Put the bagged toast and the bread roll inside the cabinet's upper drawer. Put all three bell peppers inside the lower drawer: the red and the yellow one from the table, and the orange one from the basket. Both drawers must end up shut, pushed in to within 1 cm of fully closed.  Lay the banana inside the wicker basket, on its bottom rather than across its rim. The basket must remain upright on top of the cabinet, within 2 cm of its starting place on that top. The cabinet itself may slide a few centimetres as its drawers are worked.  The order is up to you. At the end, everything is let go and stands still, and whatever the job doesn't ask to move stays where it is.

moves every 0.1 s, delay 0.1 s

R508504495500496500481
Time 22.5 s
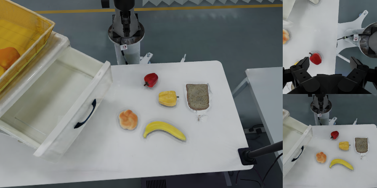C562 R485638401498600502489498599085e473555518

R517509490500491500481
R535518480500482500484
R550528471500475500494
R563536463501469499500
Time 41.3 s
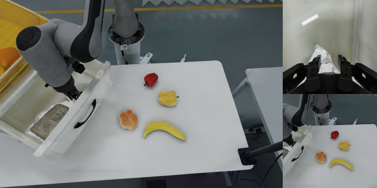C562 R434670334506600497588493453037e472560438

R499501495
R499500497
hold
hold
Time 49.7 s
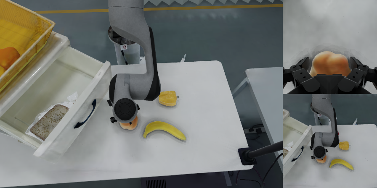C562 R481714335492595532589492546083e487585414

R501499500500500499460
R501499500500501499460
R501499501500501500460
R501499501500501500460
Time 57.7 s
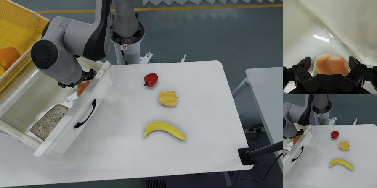C562 R439666354498594534595491529080e472559439

R508415494499488496460
R516426488502474492460
R523440483504463489460
R526461478508456488460
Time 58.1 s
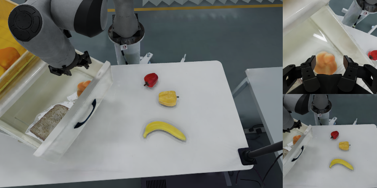C562 R442641353498594533590487542054e472556444

R526475475510453488460
R525487470513451489460
R523493466514451490470
R523497462516450492479
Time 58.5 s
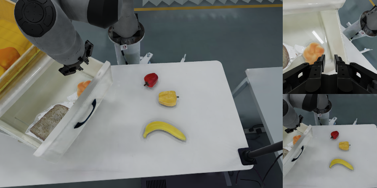C562 R450630348492591540560473576016e474559439

R523500459516450494488
R523503456517450496500
R523507454517450498500
R522511452517450500500
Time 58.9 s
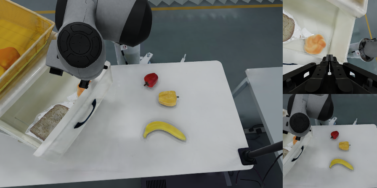C562 R457629340474585545516457589002e479568427

R521514451517451502499
R516518451517451504499
R512520452517451506499
R504525453515450508499
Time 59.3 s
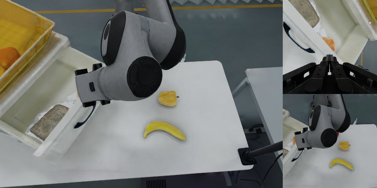C562 R462632328449576540476443578002e486578418

R498530452513450509499
R489533459512452510499
R483535467511455510499
R478530480509462509499
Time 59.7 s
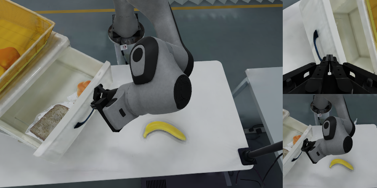C562 R460640312427565519452431553002e490581417

R475524492508468507499
R472513507506478503499
R470505517504486500499
R470500522503491499499
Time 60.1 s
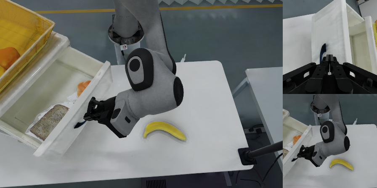C562 R453648307418557501447423535002e488576420

R470499524502493498499
R465500527502494498499
R457500532503496499499
R448500536503497499499
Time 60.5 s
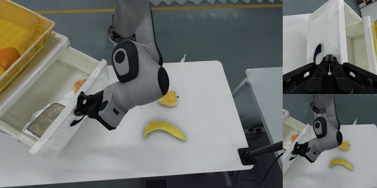C562 R444647312418558498445423533002e484570425

R444500538503497499499
R448501536502496498499
R454501533502496498499
R465502527502496498499
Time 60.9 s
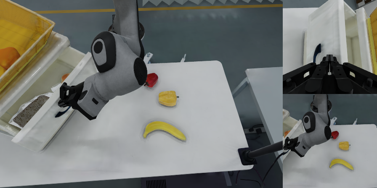C562 R429646320418557499446423533002e480565431

R473503522502496498499
R479503518502496498499
R482504517502496498499
R482504517502497498499
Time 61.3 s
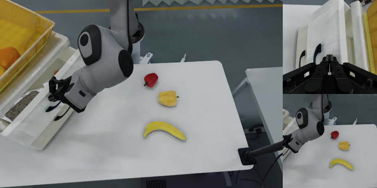C562 R420645324418558498445423533002e477561435

R480504518502497498499
R480504518502497498499
R480504518502497498499
R485505515502497498499
